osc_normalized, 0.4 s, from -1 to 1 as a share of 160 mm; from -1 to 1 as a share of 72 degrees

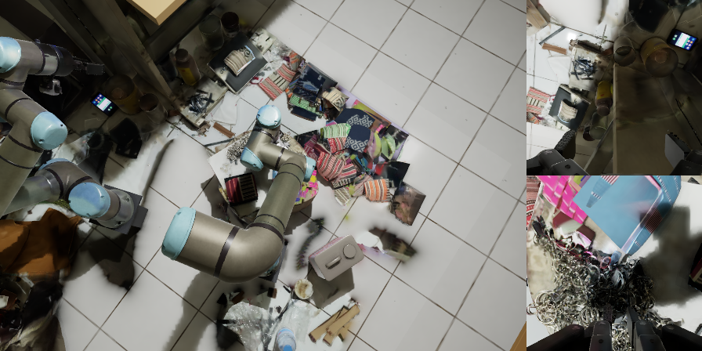R 394 -207 88, 0 0 -100, -82 57 0, 18. L 381 355 432, 49 -2 -87, 2 100 -2, 88. Camera -5 -314 1349, 22 7 -97, 30 -95 0

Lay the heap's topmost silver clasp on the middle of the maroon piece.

[0.000, 0.000, -0.040, 0.000, 0.000, 0.000, 0.59, 0.000, 0.000, 0.000, 0.000, 0.000, 0.000, -1.00]
